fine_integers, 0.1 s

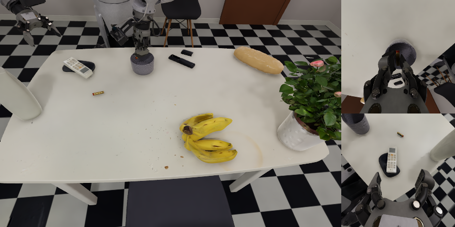R 244 -281 135, 62 48 -62, 65 -76 6, 99. L 336 62 93, 6 -18 -98, -94 -34 1, 9. Camera 990 -12 541, -56 21 -80, 27 96 6
24358,-28104,13497,-24518,-9424,-12160,9886,33588,6189,9324,24714,-17301,2338,873

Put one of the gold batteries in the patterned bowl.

24358,-28104,13505,-24522,-9409,-12185,9981,31958,8053,9574,24734,-17528,2225,0
